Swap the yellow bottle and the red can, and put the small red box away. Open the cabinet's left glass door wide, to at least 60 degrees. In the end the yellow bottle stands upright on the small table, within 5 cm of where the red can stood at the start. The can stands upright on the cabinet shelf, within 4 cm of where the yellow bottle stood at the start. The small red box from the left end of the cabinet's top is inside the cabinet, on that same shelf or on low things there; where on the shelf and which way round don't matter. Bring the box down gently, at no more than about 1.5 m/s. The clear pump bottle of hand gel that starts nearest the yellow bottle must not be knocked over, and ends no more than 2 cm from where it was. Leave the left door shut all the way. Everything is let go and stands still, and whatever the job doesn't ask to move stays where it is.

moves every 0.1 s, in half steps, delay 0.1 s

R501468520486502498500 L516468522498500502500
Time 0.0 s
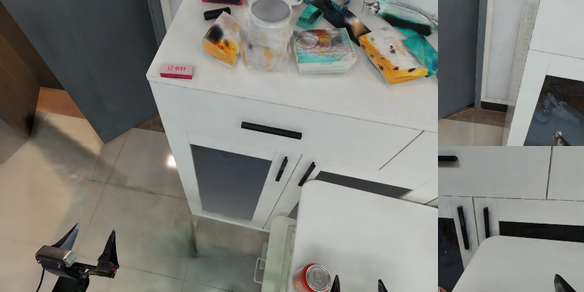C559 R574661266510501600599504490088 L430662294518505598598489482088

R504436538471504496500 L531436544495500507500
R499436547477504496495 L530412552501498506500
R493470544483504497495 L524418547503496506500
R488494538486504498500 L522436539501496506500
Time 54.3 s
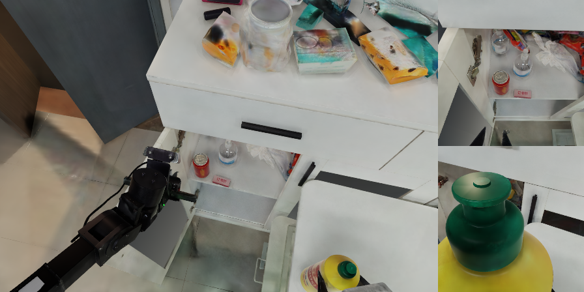C559 R557648269486532594599499515061 L472657326522562575596500472006

L459462486492520503500
L456478491494522503500
L444496495490526504500
L431504501493526505500
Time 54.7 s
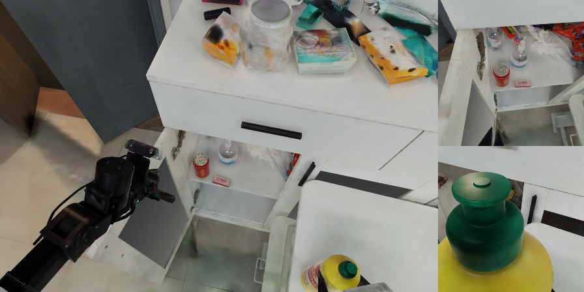C559 R557648269486532594599499515061 L462652325530566569592500461000

L436508502495528505500
L438510504496528503500
L436512504496528501500
L438516504494528503500
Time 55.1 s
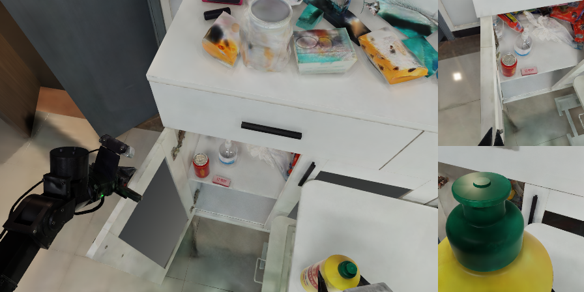C559 R557648269485532594599500516061 L448653326537569562586500449000

L438518504494528503500
L452536502496524501500
L465552497496522501500
L491560495498516498500
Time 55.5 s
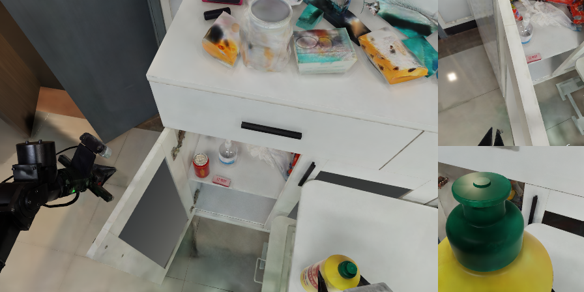C559 R557648269485532594599500516061 L435658327543572555579500438000

L505556495500510498500
L512544498502506498500
L510522502
L510518502
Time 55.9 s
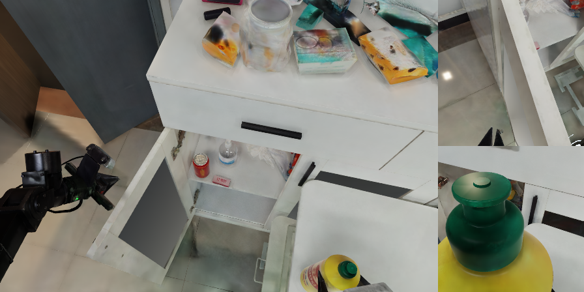C559 R557648269485532594599500516061 L434668326545573552576499435000

L510520500
L510524496
L508520499
L506518501
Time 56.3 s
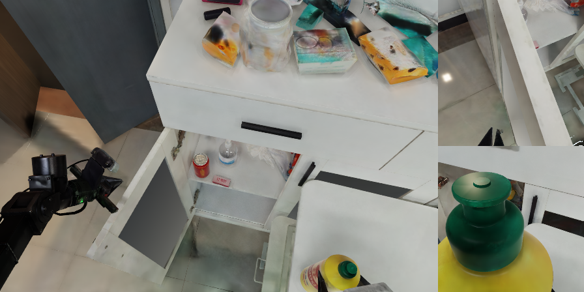C559 R557648269485532594599500516061 L436672326546572552575500434000

L506516501
L506518499
L506518499
L504512499
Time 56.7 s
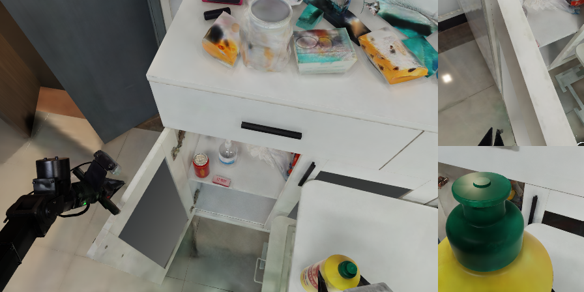C559 R557648269485532594599500516061 L436675326546572552575500434000

L504504499
L502502500
hold
hold
L502502500
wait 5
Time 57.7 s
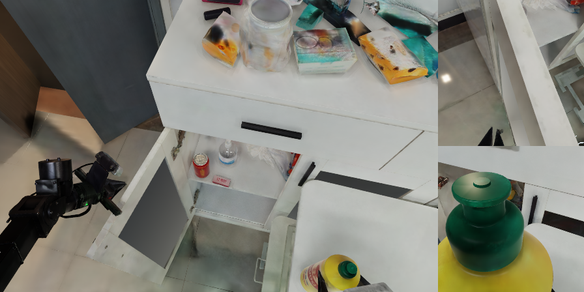C559 R557648269485532594599500516061 L437676326547572552575500433000

hold
hold
R500518500 L526502488504498497500
R500534500 L553504476505498495500
R500544500 L566498471509496494500
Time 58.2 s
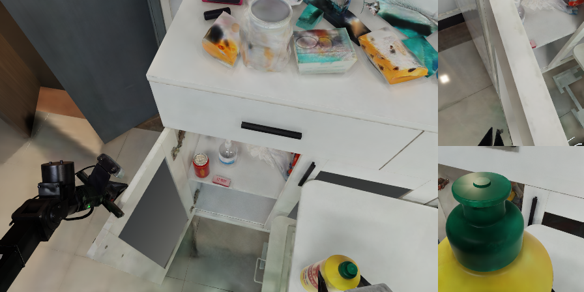C559 R557649269485530594599500516061 L439677325547571553575500434000

R500546500 L576498466509498491500
R500532500 L583502461506500487500
R500524500 L579508461502498488500
R500514500500500500528 L580506467504498489500
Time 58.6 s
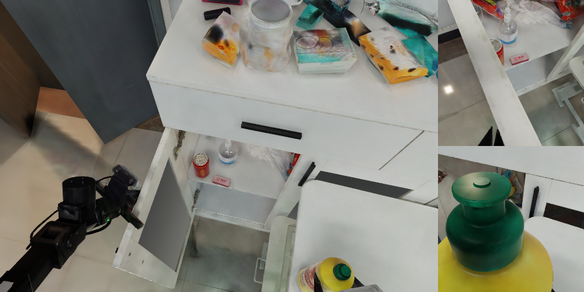C559 R557655269485531594599500516061 L451677319547565560577502437000

R500510500498500500528 L585500473506500489500
R500518498494500499519 L590498478508502489500
R499552494481500497500 L596496479508504487500
R501558492479500495500 L600496482508508485500
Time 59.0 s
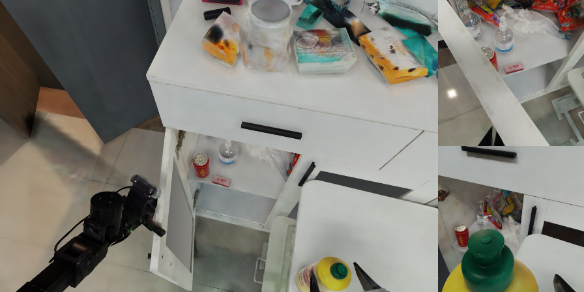C559 R557649270485522596599500516087 L463678317544561566582504442000

R501558492479500495500 L605494484505510483500
R505538469481502497500 L606492490508510485500
R510512446488502498500 L604494494508510487500
R512490437491500497500 L605496498510512488500
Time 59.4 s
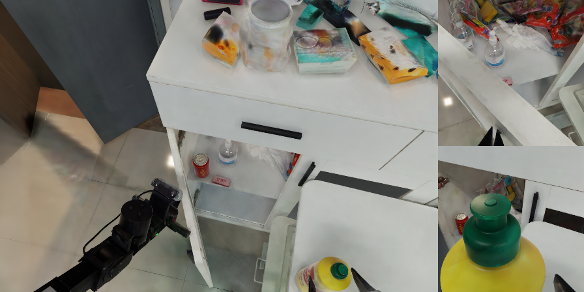C559 R557653267485528595599500516087 L477679317545555570584502445000

R512488435491500497500 L602488506510510488500
R508482436488500498500 L594478522514504486500
R510476438483500497500 L593476524514504486500
R513468443481502497500 L591476528514504484500
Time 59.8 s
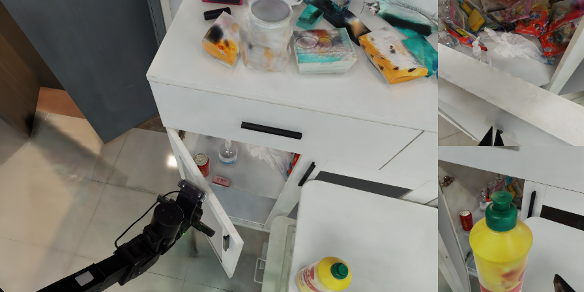C559 R559646255484529594599499517087 L492681319546551572583503444000

R511468444479502497500 L588476531514504486500
R513488468484502499500 L562476521512504488500
R510512486488504498500 L535474507509504491500
R504520497490502498500 L509482505505500495500
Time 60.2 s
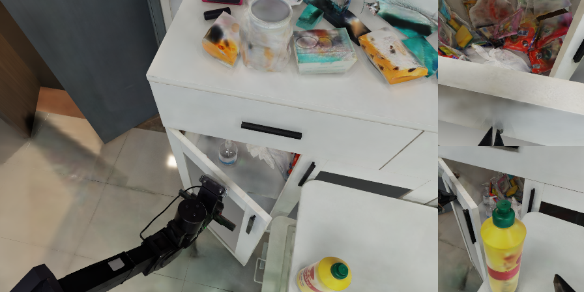C559 R560638247484535592598500518087 L505680323551545573582501442000

R504514497493502497500 L499490506
R504510497 L499490506
R504510497 L499492506
R502508500 L501492504
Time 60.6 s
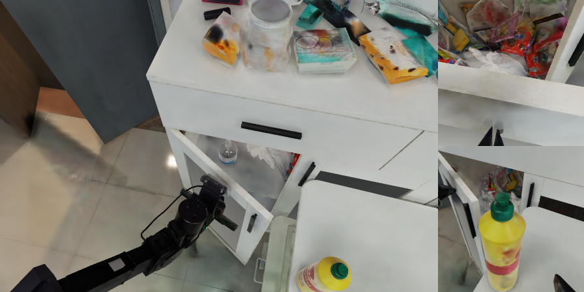C559 R561640247484537591599500517087 L505679323552544573581500442000

R500504500 L499494504
L499494504
L500494502
L500496502
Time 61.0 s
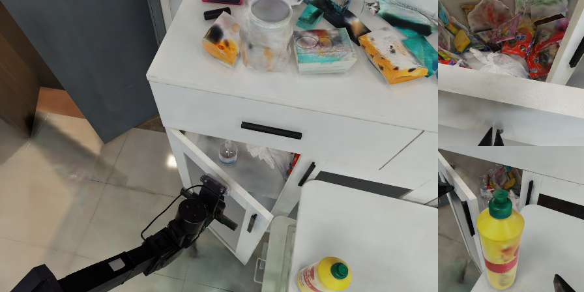C559 R561640247485538591599499516087 L505679324552544574582501442000

L500496502
L500496502
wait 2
L525496518503498495500
L548494535507496493500
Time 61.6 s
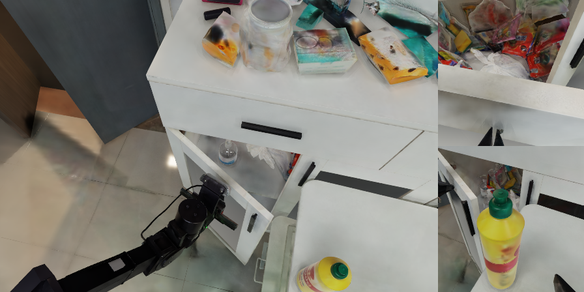C559 R561640247485538591599499516087 L506679324551543574582501443000

L562494545511496490500
L560496547511498490500
L560496547509500491500
L560498547507502493500
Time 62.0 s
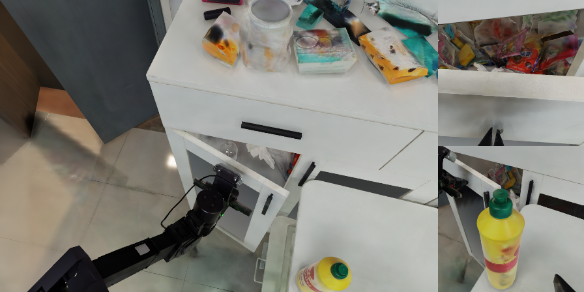C559 R561640247485538591599499517087 L514679334548537580585502448000

L556498550507502493500
L553502552507502493500
L542504548507502495500
L533504543507502495500
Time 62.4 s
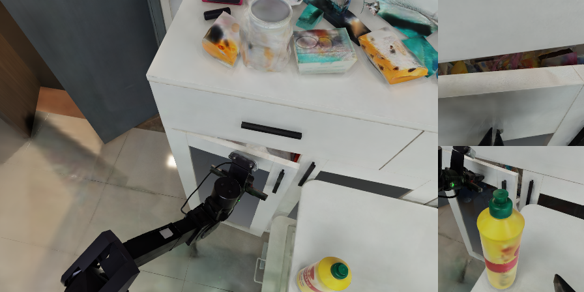C559 R561640247485538591599499517087 L525678345549530582586500448000

L519506531
L512506522
L506508515
L504510514
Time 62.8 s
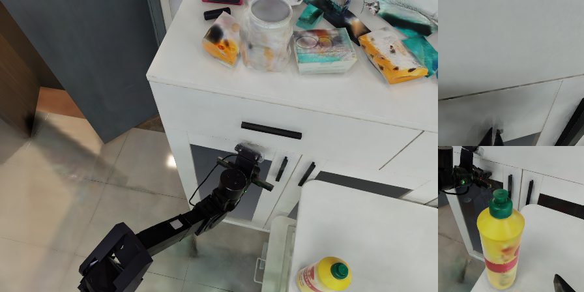C559 R561640247485538591599499517087 L529678350551526582585499448000

L498508514
L490506516
L473488494497494505522
L461470472493494507522
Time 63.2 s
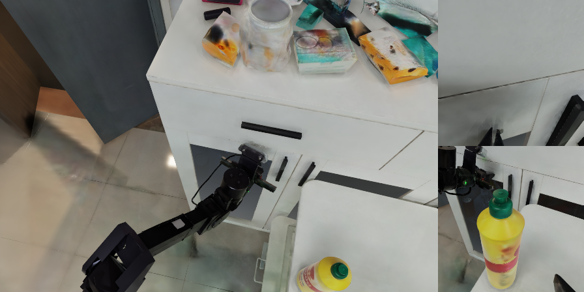C559 R561640247485538591599499517087 L531679350553527581584499446003

L456458452489496508537
L466458439487500508525
L469472432483502511535
L467478432484502513524
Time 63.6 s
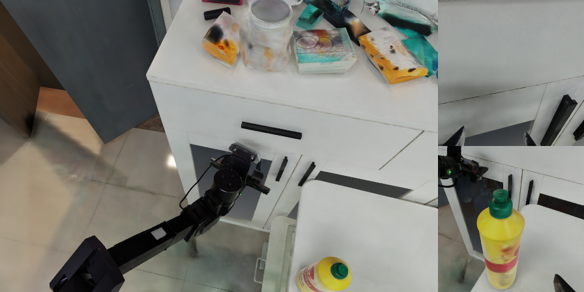C559 R561640247485538591599499517087 L523668343549531581586500448048

L465476435483502511534
L465476435483500511524
L479494457487500510513
L489512480491500507500
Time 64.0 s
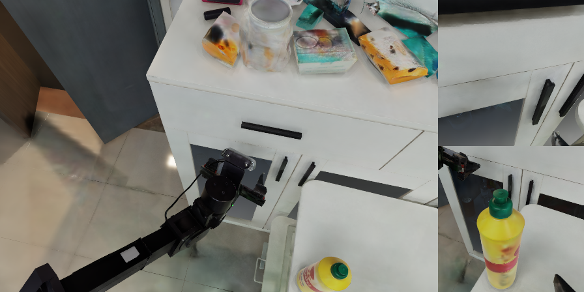C559 R561640247485538591599499517087 L518659332548537579585500448086

L494526491493502507500
L495522493495502505500
L495520493495502505500
L497516494495502505500
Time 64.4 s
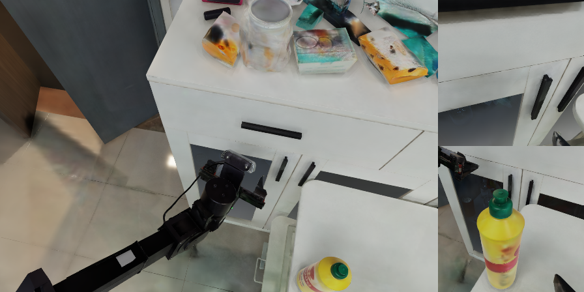C559 R561640247485538591599499517087 L518660330548539578585500448087

L499512494
L499508496
L500504498
hold
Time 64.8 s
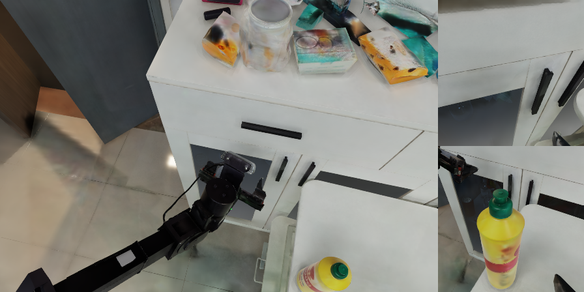C559 R561640247485538591599499517087 L517661330548541577585500447087

hold
hold
hold
hold
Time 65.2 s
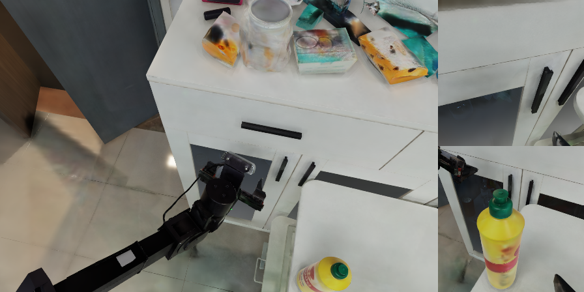C559 R561640247485538591599499517087 L517661330548542577585500447087

hold
hold
hold
hold
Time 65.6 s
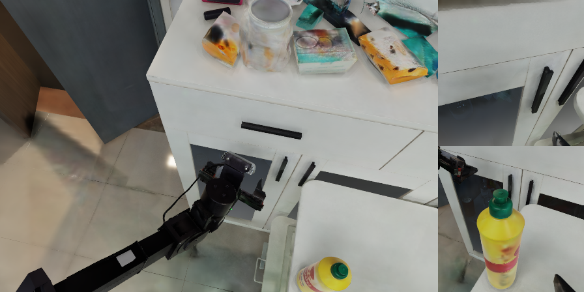C559 R561640247485538591599499517087 L517661330548542577585500447087

hold
hold
hold
hold
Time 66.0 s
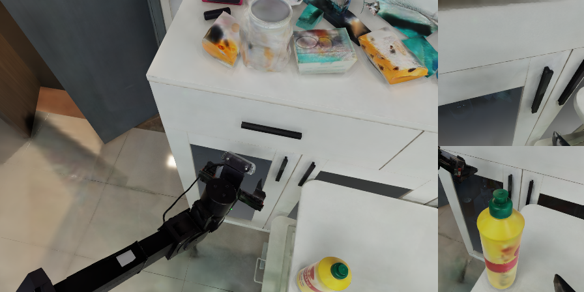C559 R561640247485538591599499517087 L517661330548542577585500447087

done
